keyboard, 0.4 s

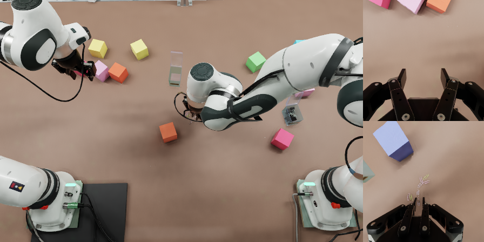R 50 991 395, -1 100 -1, 76 0 -65, 20. L -376 795 473, 0 100 0, 99 0 -11, 63. Camera 1036, -1 94 35, 100 1 0

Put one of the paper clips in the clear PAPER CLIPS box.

R> d1 w1 x1 L> x1
